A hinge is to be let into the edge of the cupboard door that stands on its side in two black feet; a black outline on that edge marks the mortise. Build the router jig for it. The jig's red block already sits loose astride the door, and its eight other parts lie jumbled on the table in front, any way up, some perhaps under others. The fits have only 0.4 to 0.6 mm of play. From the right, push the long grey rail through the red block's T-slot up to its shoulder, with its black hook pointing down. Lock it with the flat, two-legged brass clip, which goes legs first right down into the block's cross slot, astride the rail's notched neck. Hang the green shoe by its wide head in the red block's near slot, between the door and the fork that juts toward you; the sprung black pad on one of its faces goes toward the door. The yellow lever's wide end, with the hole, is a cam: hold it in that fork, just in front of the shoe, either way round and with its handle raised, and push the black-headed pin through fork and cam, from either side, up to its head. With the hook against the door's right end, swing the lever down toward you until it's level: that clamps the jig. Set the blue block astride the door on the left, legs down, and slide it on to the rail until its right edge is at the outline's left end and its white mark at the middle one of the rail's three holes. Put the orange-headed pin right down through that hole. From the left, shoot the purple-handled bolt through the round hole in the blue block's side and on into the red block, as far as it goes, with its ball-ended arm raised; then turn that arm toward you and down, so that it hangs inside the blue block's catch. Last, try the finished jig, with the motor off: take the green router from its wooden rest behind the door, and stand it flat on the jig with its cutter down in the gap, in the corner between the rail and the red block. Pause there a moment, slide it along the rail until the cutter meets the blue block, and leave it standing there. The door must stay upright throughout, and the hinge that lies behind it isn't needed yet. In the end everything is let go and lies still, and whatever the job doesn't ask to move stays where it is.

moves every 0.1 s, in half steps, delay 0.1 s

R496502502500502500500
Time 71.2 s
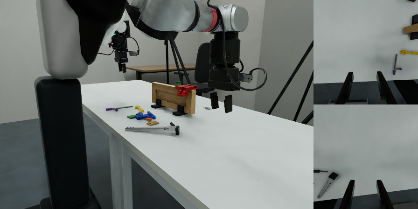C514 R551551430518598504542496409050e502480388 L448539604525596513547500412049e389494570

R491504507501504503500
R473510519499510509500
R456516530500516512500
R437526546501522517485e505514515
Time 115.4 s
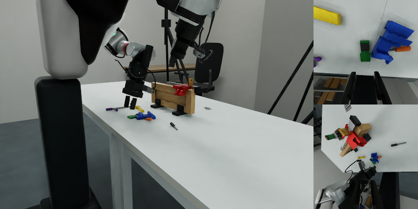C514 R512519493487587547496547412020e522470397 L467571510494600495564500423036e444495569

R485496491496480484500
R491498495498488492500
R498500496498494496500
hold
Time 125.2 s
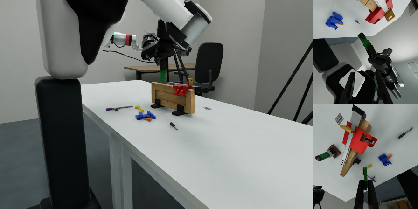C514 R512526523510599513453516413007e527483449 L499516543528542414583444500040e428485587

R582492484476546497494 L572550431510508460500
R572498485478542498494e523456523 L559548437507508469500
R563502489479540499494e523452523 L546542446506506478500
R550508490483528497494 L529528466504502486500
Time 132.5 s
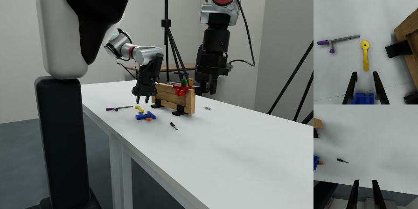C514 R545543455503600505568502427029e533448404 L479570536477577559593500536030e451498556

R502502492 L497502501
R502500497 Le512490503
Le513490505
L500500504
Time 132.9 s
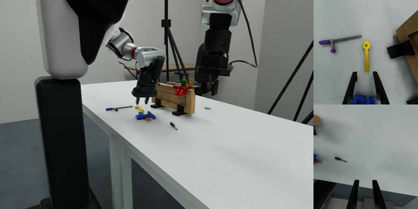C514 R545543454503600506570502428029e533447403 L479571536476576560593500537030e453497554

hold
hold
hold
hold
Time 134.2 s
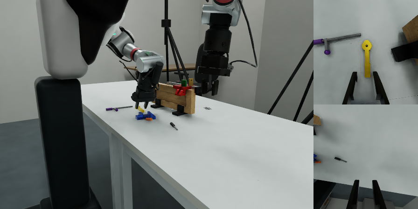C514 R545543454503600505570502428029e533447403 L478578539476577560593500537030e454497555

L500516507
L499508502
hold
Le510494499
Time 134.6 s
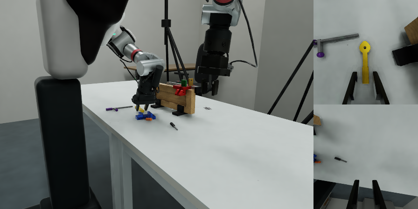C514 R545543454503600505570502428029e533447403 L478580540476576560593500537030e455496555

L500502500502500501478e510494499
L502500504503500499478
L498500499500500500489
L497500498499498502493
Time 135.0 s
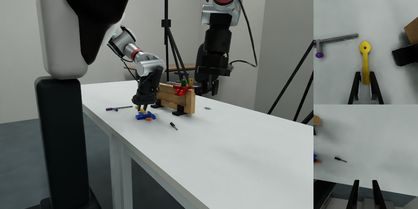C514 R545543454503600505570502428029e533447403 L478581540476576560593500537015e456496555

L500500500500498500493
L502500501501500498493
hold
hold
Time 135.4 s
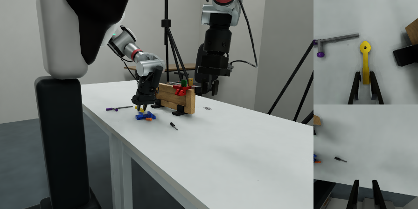C514 R545543454503600505570502428029e533447403 L478581540476576560593500537015e456495555

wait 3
R497502501500498500500 L500498500
R495506504500494500500 L500494500
R480518518499482502496 L500480500
R465528531499470502500 L502468501498500499490
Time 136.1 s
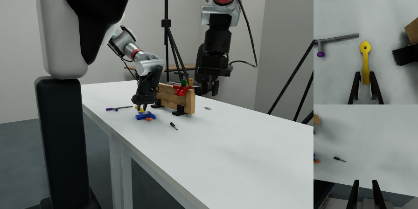C514 R545544455503600505574501433028e533450405 L478579539476576561593500537015e456494557

R451538543499456502500 L508452498492502490490e512470547
R445546549497448501500 L512442496487504483490e509460563
R437550555497446501500 L521438496479510473490
R438550554497446501500 L521438492473510467490
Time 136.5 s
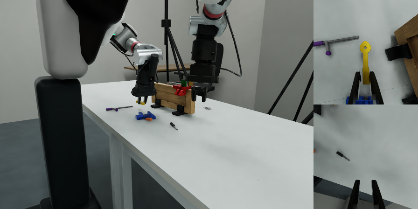C514 R535553464502600503593499462026e535459414 L480568538488584553594492534015e455488568

R438550554498446503500 L523438493469508463490
R440550553496446502500 L523442488468510460490
R443550552497446501500 L522442490468510460490
R440548553497446501500e480560565 L521442489468510460490
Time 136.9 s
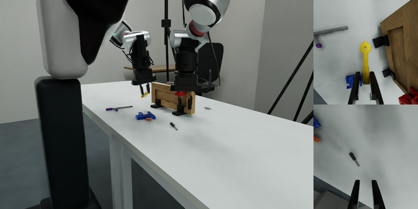C514 R523564474501600501600499502026e535471426 L486556535517593531591473531015e444481584

R449540542497456501500e479552555 L521442492468510460490
R453536535499464502500 L520442491467510462490
R474522520499478502500 L520440493469508463490
R486510512499490502500 L520442493470508461490
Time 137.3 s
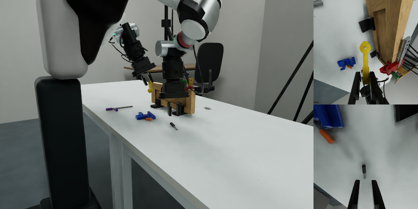C514 R515571481500600500596500529026e532478436 L491543532546588506583455534015e429473595

R494504506 L521442492470510461490
R493502503 L519444492469510463490
L520444493469508463490e417488502
L517448494470508464490e419504491
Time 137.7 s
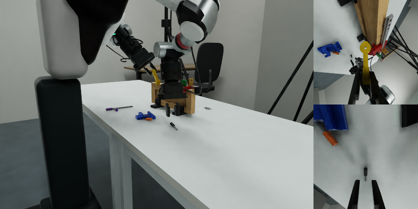C514 R514571482500600499595500530026e531479437 L496529529570569481570441540015e413467598

L514458497475506471490
L510468499481506477490
L507480500489504484490
L503492502492500493490
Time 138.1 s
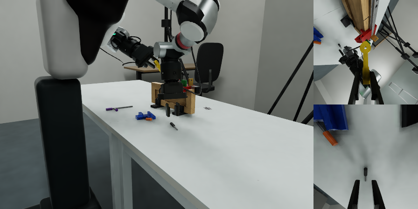C514 R514571482500600499595500530026e531479437 L499522528580552469560435546015e403469597

L502496501
hold
hold
hold
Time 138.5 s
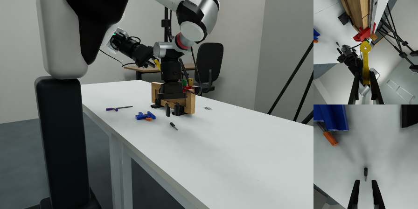C514 R514571482500600499595500530026e531480438 L499521528580551468560435547015e401469596

R500508500
R500514500
R500532500502498501500
R500546500
R498542496
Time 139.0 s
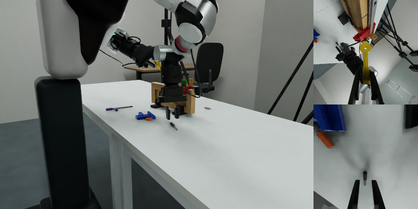C514 R515577482500600501595500531026e530481438 L499521528580550468560435548015e401470596

R498530499
R500516500
R499508497
R498504499
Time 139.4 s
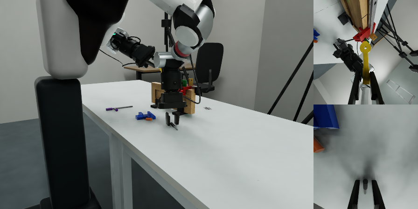C514 R515581482500600500595500531026e528484439 L499521528580550468560435548015e401470596

hold
R500500500500500500480
R500500500500500500480
R500500500500500500491
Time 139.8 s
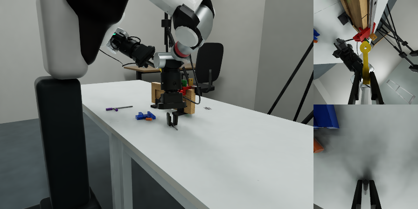C514 R514582482500600500595500531011e528484439 L499521528580550468560435548015e401470596

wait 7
R500498500
R500496500
R500480500501502498490
R503464499
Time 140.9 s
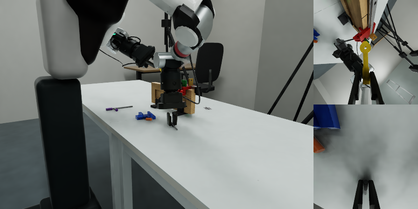C514 R514580482500600500595500530011e529483438 L499521528580550468560435548015e401470596

R505448503503514499490
R507440504505524499490
R510440506509536496490
R510444506509546496490
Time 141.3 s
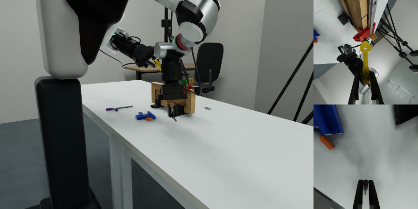C514 R515569483502600504599497513011e531479434 L499521528580550468560435548015e401470596

R511450504510550499490 L504504493
R513456505510552499490 L507506488
R515460507510552499490e496498467 L518512462
R514462508510552499490e493500468 L530520439
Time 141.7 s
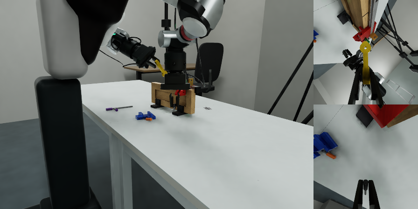C514 R518559484506599510597497475011e532476428 L501523525580551469559435547015e405474594

R516466508510554499490 L540526417
R518470509510552499490 L548532412
R519474507509552501490 L540528429
R519476507510552503490 L531524453e526548457
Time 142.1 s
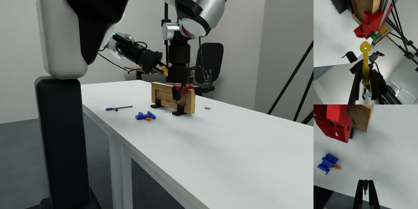C514 R521553486511598514579499439011e531475422 L510529509580550468559435548015e414486587

R522480511511552502490 L519518481e509528473
R523482512511552502490 L508510495
R522486513510552503490 L503504499
R523488512509554505490
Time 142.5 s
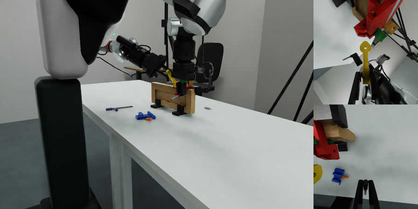C514 R526549489515598516549506413011e530476418 L512532506580550468559435548015e417491583

R523492512510554506490e483518485
R523494512511552504490e481520484
R523500512510552506490
R524502514511552509490
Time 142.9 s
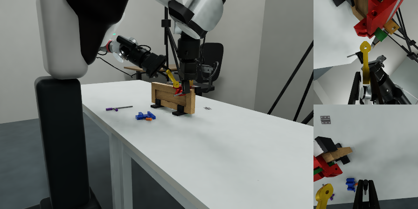C514 R531548491518597516511514402011e527478416 L512531506580550468559435548015e417491583

R524504514511552509490
R522506513511552509490
R522508513511552509490
R522510513511552509490
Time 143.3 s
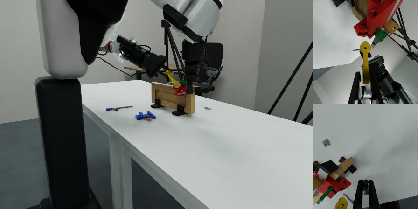C514 R536549494518597517472522407011e524482414 L512531506580550468559435548015e417491583

R522512513513552510490
R521514512512552512490
R516516512512548512490e470534503
R512516514512542512490e469534505
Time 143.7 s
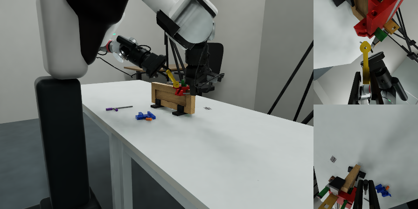C514 R540552497518597519438526426011e520486414 L512531506580550468559435548015e417491583

R503514514508532510490
R500508516506522506490
R496504514503510502490
R498500508
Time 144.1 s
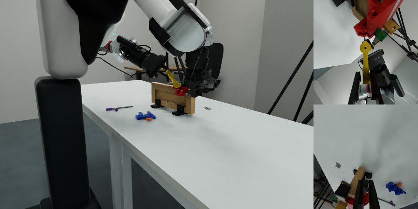C514 R541554499516597520425526439011e516491415 L512531506580550468559435548015e417491583

R498500503
hold
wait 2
L501502503501500498490
L502504504
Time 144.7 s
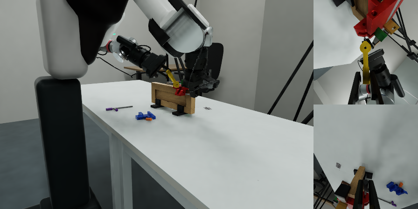C514 R541554500516597520425526439011e516491416 L512532506580550468559435547015e417491582

L506508506
L508512507
L507512509
L508508507
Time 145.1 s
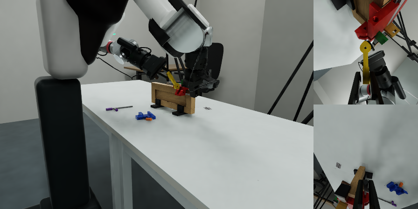C514 R541554500516597520425526439011e516491416 L513534507580550468559435547015e417492582

L508506507
L509504505
L507502504
L505500503
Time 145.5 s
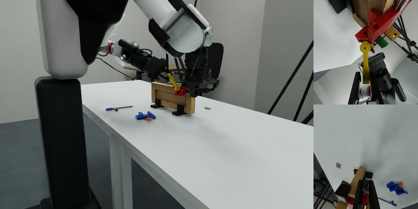C514 R541554500516597520425526439011e516491416 L514536508581550468559435547015e417492582

hold
hold
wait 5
R498498503 L502502501
R497498505 L503506502
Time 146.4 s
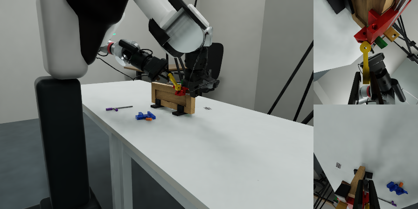C514 R540554500516597520425526439011e516491416 L514536509581550468559435547015e418492582

R492498509502502501490 L508512507498500499490
R491498511 L512520512
R491498507 L512522512
R495500504 L512520512
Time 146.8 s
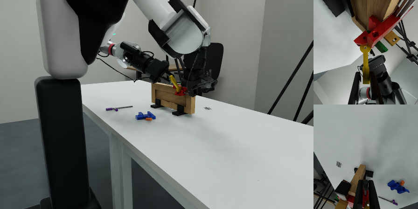C514 R539554502516596521424526440011e515492417 L516539510581549468559435548015e418493581

L511514509
L508512507
L502508504
L502504501
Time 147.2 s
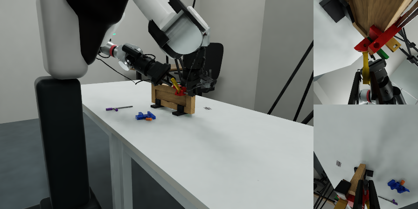C514 R539554502516596521425526440011e515492417 L518541512581549468559435548015e419493581

hold
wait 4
R499500502
R497500505
R493500508
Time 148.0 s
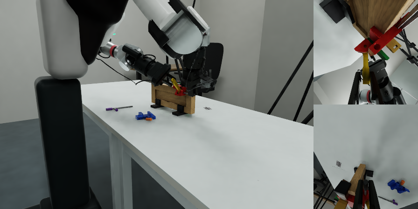C514 R538554503516596521424526440011e515492417 L518542512581549468559435548015e419493581

R494500506
R493500508
R494500506
R494498506
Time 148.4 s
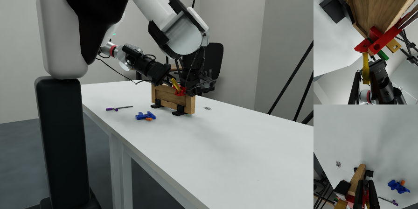C514 R538554503517597520424526440011e515492418 L518542512581549468559435548015e419493581

R494498506
R494500506
R494500506
R495498504
R495498504
R495498504
R495500504
R495500504
R495498504
R495498504
R497500505
R495500504
R496502502
R496502502
R496502502
R496500502
R495498501
R496496502
R498496503
R501500503
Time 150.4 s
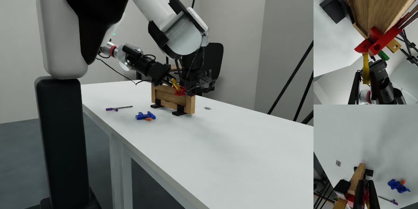C514 R538554503516596521424526440011e515493418 L518542512581549468559435548015e419493581

R502502504
R503502499
R502502497
R502500497
